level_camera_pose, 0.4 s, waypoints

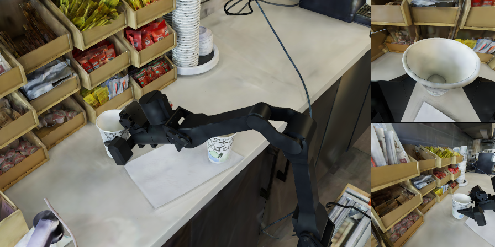R -180 782 837, -80 43 42, 46 0 89, 74. Camera 868, 0 66 75, 100 0 0
R455695459420543542546500589074

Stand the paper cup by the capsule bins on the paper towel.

R473696444425543550555499584074
